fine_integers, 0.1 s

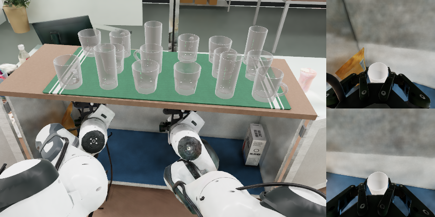R 656 -16 193, 88 12 -46, 14 -99 1, 61. L 671 330 194, 86 27 -43, 30 -95 -1, 60. Camera -177 1 903, 79 3 -61, 6 -100 2
65582,-1558,19272,-26235,-1949,-15928,6117,67145,32977,19354,-24971,-3747,-15697,6046

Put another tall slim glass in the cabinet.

67018,-829,18676,-26165,-2164,-15837,2078,68765,32257,19084,-25331,-3678,-15570,2061
